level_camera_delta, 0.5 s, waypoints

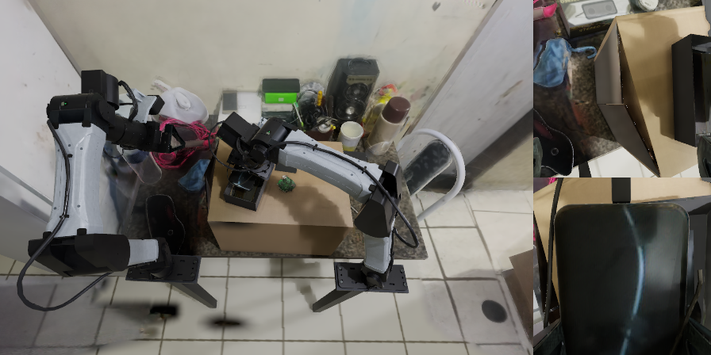R -42 644 432, -18 89 43, 90 32 -29, 72. L -254 556 435, 40 83 40, 91 -29 -29, 97. Camera 1039, 1 86 51, 100 -1 0

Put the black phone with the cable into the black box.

R498486501503500502493 L500500500500499500501
